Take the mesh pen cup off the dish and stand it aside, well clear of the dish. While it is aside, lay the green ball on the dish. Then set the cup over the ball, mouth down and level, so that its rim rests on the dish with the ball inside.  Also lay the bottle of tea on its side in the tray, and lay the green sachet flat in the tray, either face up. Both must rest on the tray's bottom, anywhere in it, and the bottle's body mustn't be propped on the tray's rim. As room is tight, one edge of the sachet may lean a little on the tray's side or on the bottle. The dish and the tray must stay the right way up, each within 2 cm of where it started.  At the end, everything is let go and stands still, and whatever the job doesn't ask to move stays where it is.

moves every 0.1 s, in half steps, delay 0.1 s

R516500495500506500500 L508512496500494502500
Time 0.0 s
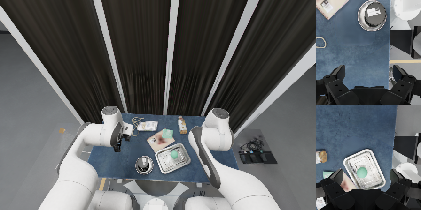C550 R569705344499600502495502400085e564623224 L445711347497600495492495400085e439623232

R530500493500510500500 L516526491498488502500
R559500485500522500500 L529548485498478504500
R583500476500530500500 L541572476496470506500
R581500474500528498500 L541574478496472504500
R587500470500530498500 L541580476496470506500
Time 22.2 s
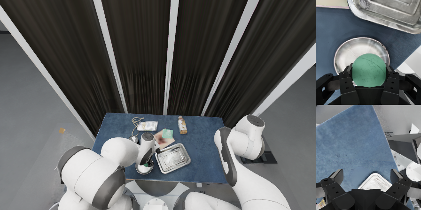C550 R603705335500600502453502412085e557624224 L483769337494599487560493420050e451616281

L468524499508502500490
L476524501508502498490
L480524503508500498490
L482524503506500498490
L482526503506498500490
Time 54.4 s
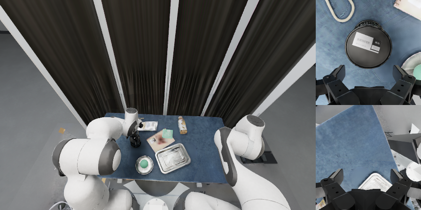C550 R603705335500600502453502412085e557624224 L452759375490598483584499446085e442620297

hold
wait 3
L500510500
L500522502
L500530502
L500534504
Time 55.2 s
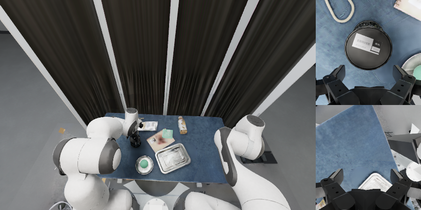C550 R603705335500600502453502412085e557624224 L452760375490598483584499446085e442620298

L498532506
L496524508
L496520508
L494518508
L494520508
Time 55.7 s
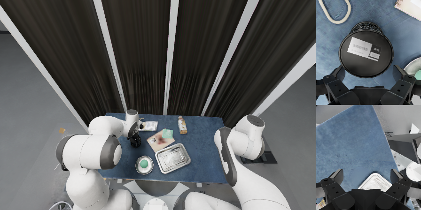C550 R603705335500600502453502412085e557624224 L453765375491598482585498447085e442622302

L494520508
L494514508
L494510508
L492504508
L492502506
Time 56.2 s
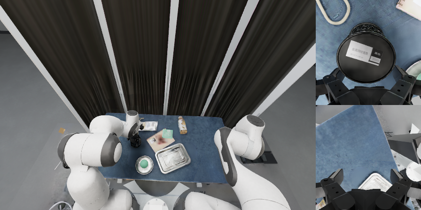C550 R603705335500600502453502412085e557624224 L453767375491598482585498447085e441623304

L492502506
L494502504
L496502504
hold
hold
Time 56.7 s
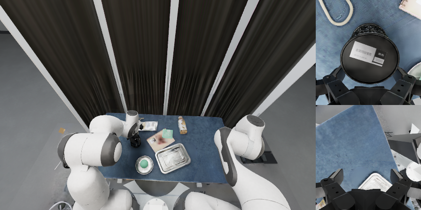C550 R603705335500600502453502412085e557624224 L452767376490598483584499446085e441623304

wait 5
L502500502
L504500508
L507500512
L509500516
L509500516
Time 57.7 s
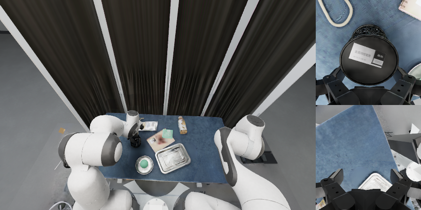C550 R603705335500600502453502412085e557624224 L453768377490598484584500446085e442623304

L507500512
L504500508
L502500506
L500500506500500500460
L500498506500500500460
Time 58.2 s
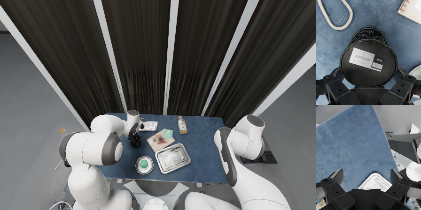C550 R603705335500600502453502412085e557624224 L453768378490598484584500446085e442623305

L500498504500500500460
L500500500498500500460
L500500500498500500460
L500500500498500500460
hold
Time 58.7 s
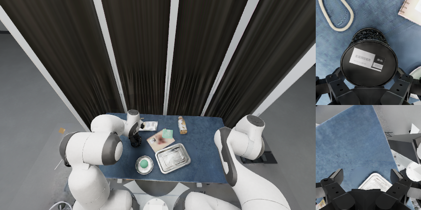C550 R603705335500600502453502412085e557624224 L454768379490598484584500446079e442624305

hold
hold
hold
hold
hold
L500500496
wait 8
L500482498
L500462498
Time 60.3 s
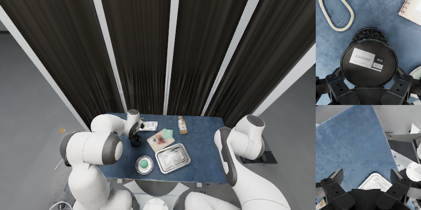C550 R603705335500600502453502412085e557624224 L453767379490598483584500446079e442623305

L504422492
L508384490
L522372461506510498490
L533374432508518498490
L540410406508524498490
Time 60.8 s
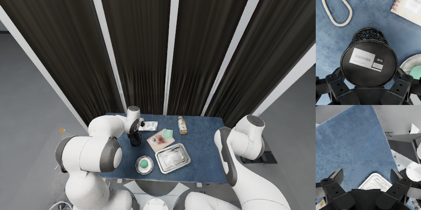C550 R603705335500600502453502412085e557624224 L455756376489598481583498445079e443620297

L541444390506524498490
L537470386506524498490
L522482415506516498490
L520486421506516498490
L522484423508516498490
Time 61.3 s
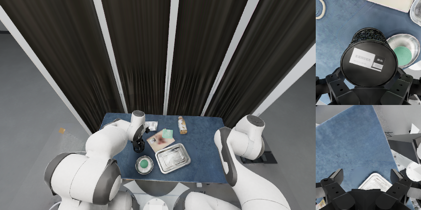C550 R603705335500600502453502412085e557624224 L463749360487597482575498434079e447615278

L530486415508520498490
L523486433510516498490
L521484435510514498490
L517484441510514496490
L517486443510512496490
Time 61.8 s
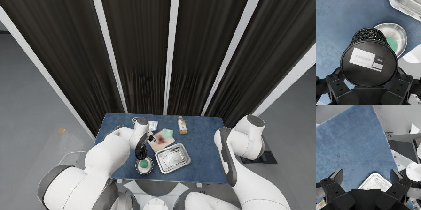C550 R603705335500600502453502412085e557624224 L468748348485597483569498427079e448615268

L516488447510512496490
L512488455508510498490
L507488470508508498490
L505490476508506496490
L503490478508504496490
